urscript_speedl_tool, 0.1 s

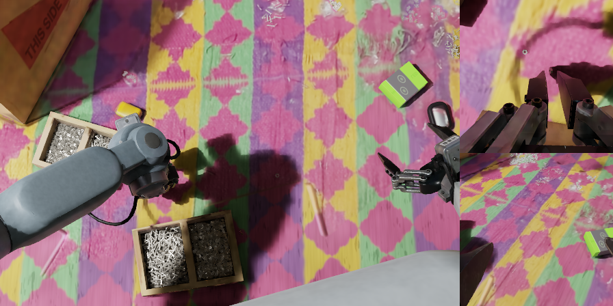R 294 952 284, -41 57 71, 86 -1 51, 101. L -141 1161 234, 0 100 0, 92 1 39, 12. Camera 1183, 0 96 26, 100 0 0

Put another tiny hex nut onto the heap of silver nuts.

speedl(in_tool([0.000, 0.000, 0.000, 0.00, 0.00, 0.00]), a=5) # right
rq_move(0) # right
speedl(in_tool([-0.003, 0.001, 0.018, 0.00, 0.00, 0.00]), a=5) # left
rq_move(222) # left
